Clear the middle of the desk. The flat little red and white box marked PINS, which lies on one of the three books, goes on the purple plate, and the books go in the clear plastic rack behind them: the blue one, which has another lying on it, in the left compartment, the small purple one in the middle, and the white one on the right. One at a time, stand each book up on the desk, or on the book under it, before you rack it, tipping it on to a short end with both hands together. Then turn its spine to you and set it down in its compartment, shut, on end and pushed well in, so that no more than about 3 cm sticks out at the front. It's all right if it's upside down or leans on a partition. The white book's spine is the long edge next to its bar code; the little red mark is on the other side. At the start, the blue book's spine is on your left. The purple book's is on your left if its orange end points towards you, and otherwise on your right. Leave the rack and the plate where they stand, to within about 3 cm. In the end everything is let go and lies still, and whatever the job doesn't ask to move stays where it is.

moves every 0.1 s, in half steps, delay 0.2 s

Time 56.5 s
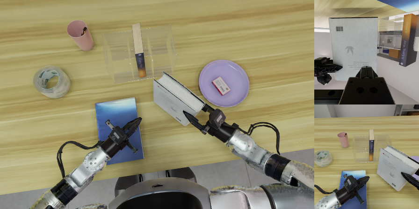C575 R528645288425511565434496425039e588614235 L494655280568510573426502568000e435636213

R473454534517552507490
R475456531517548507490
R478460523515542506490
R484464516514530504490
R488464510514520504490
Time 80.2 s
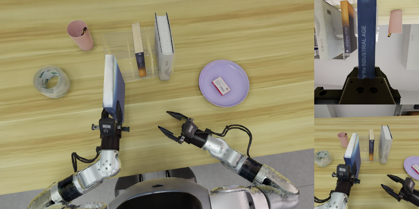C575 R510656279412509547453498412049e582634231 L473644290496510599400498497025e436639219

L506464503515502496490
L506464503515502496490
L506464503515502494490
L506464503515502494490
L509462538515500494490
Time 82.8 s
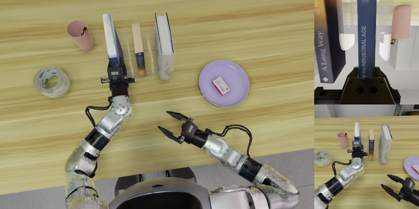C575 R510656279412509547453498412049e582634231 L472650328481509598402501481025e454643245

L514506500498506502490
L514506500496506501490
L514506500496506501490
L514506500
L510506499498504500514
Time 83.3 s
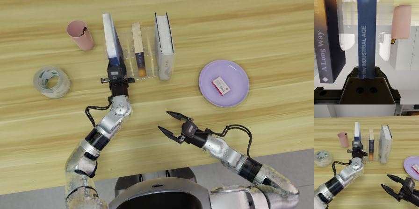C575 R510656279412509547453498412049e582634231 L472650328481509598402501481025e454643245

L504504499498504500508
L504500499498504500522
L508482503504504499516
L512482504504504499509
L509482505
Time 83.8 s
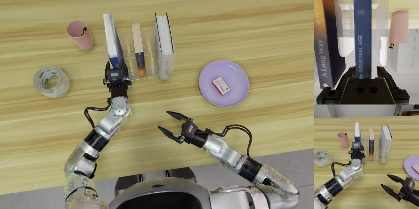C575 R510656279412509547453498412049e582634231 L471653327482513598402499482048e453644244

L509482505
L509482505506502499500
L509480505506502499500
L511476492506502499500
L513472478505502497500
L518470458505504497500
L524470449506504499500
L527468439506504499500
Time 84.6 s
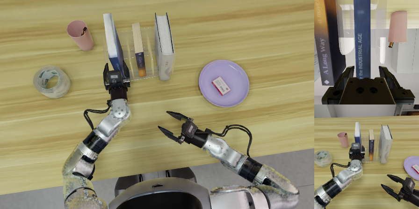C575 R510656279412509547453498412049e582634231 L471652324482513597402499482049e452644242

L528466435506504499500
L511470425507518497500
L499476415507532497500
L496476419507538495500
L507468428509536491500
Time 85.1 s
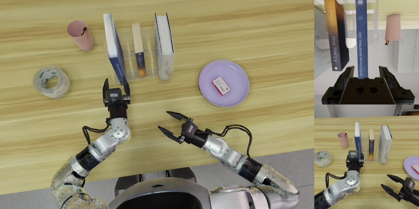C575 R510656279412509547453498412049e582634231 L470652306488514598401496488049e444643231

L509468453511528492500
L509470469511520494500
L508472487511512496500
L507476497509506497500
L508480501507502497500
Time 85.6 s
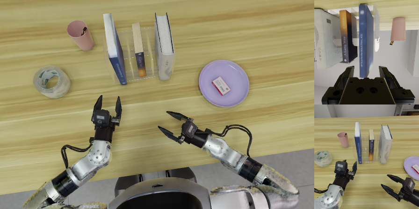C575 R510656279412509547453498412049e582634231 L469651295505514599400500505049e434636219

L508484501506502499500
L506484503506502499500
L506486503506502499500
L506486503506502499500
L506486503506502499500
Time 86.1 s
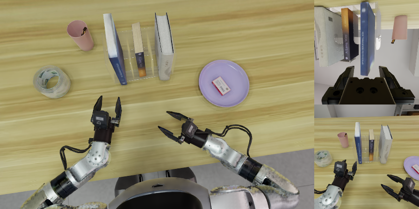C575 R510656279412509547453498412049e582634231 L470650295506513599400500506049e434635218

L506484503506502499500
L506484503506502499500
L506486503
L506486503
L506484503506502499500
L506484501
L506484501
L506484501506502499500
L506486503
L506486503
L504488503
L504488503
L504488501
L504490501
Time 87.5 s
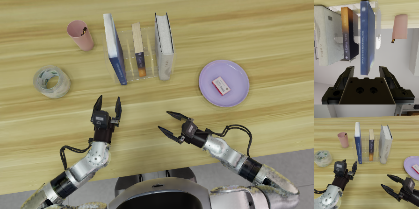C575 R510656279412509547453498412049e582634231 L470649295506512599400500506049e434635218

L506490501
L504490503
L504490503
L504492501
L504492501
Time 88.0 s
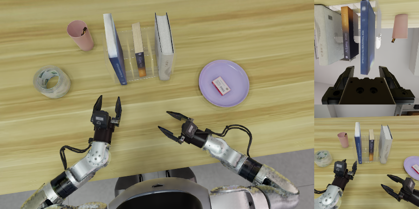C575 R510656279412509547453498412049e582634231 L470649295506512599400501506049e434635218

L504490503
L504490503
L504492501
L504492501
L504492501
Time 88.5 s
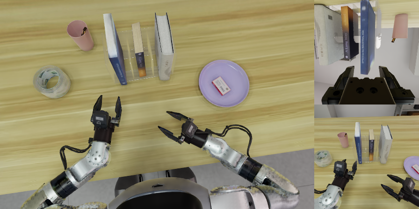C575 R510656279412509547453498412049e582634231 L470649295506512599400500506049e434635218

L504492501
L504492501
L504492501
done
